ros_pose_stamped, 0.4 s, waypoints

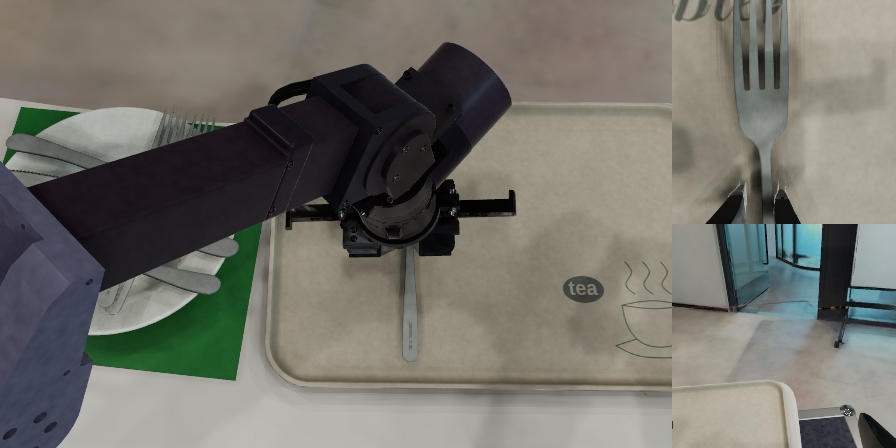R 247 -319 228, 99 -8 -8, -9 -100 -4, 88. L 393 -76 18, 20 -14 -97, -3 -99 13, 15. Camera 73 -23 678, 45 0 -89, 1 -100 0
right_pose: {position: {x: 0.2470, y: -0.3192, z: 0.2281}, orientation: {x: 0.732, y: -0.045, z: 0.679, w: 0.016}}
right_gripper: {position: 0.0882}
left_pose: {position: {x: 0.3928, y: -0.0764, z: 0.0183}, orientation: {x: 0.992, y: -0.008, z: 0.103, w: 0.068}}
left_gripper: {position: 0.0149}

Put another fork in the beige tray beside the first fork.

right_pose: {position: {x: 0.2470, y: -0.3192, z: 0.2283}, orientation: {x: 0.732, y: -0.045, z: 0.679, w: 0.016}}
left_pose: {position: {x: 0.3927, y: -0.0654, z: 0.0725}, orientation: {x: 0.992, y: -0.009, z: 0.104, w: 0.067}}
left_gripper: {position: 0.0148}
